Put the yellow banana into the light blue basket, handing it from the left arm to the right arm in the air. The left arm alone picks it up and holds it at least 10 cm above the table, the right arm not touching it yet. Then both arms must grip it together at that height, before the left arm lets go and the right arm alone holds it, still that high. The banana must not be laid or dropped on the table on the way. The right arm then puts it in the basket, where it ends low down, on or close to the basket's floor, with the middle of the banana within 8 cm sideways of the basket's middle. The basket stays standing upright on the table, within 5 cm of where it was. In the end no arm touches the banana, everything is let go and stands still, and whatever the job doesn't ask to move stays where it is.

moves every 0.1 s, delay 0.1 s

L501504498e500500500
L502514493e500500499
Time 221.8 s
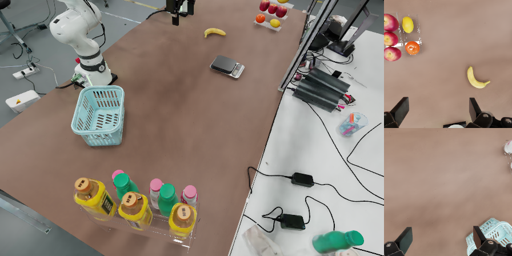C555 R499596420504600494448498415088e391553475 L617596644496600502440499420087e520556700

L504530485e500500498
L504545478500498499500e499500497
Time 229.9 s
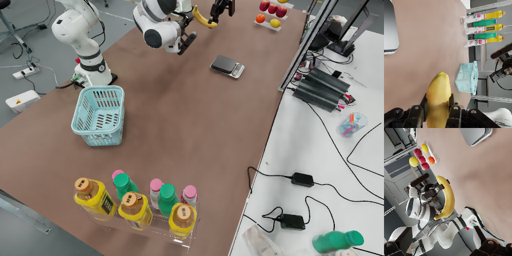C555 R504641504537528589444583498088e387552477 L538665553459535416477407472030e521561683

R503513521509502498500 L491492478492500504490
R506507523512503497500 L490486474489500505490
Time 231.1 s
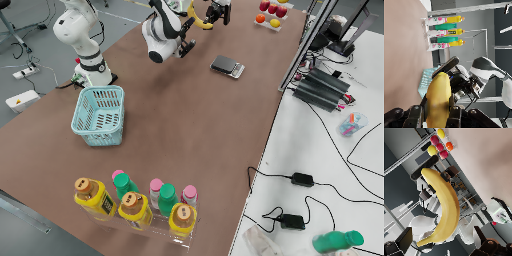C555 R508650525543501590448582523088e403556476 L528656532457505410490400500030e528569673

R502502506 L497496493497500501490
R503501507 L497496492497499501490
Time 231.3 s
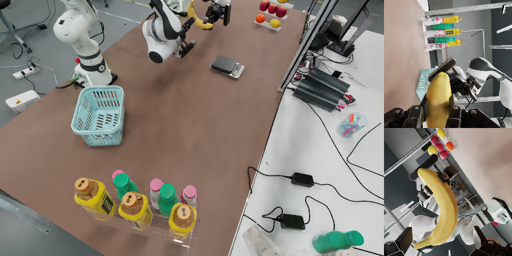C555 R508651526543501590448582524088e404556477 L528655531456503410491400502030e529570672

R503502506501500499500 L497497494
R502501503 L498498497
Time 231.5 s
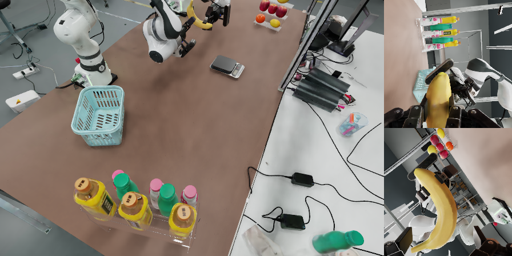C555 R508651527543501590449582524088e404556477 L527655530457501410492400503030e529571671

L500498499
hold
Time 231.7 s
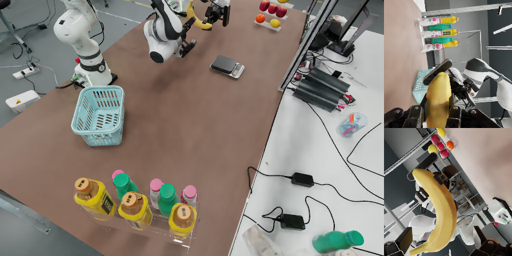C555 R509651528543500590449582524088e405556477 L527654529457500410492400504030e529571671

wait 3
R504501508501500499500
R508503517503500498500
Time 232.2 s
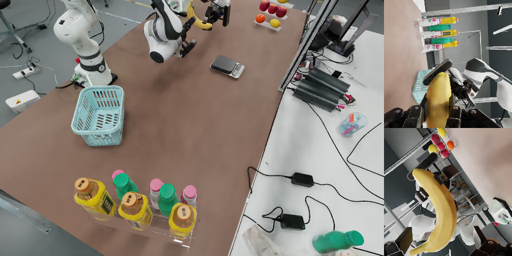C555 R509651528543500590449583525088e406557477 L527654529457500410492400504030e529571671

R511505523503500498482
R510505519502500498482
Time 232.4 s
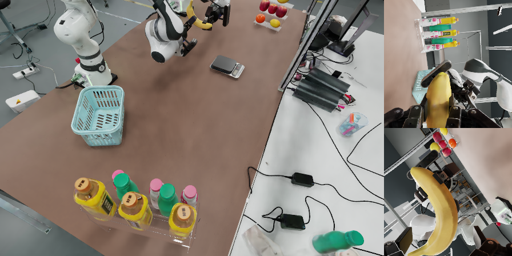C555 R510651532543497590451583526087e408557477 L527654529457500410492400504030e529571671

R508501513501500499484
R506500510500500500484
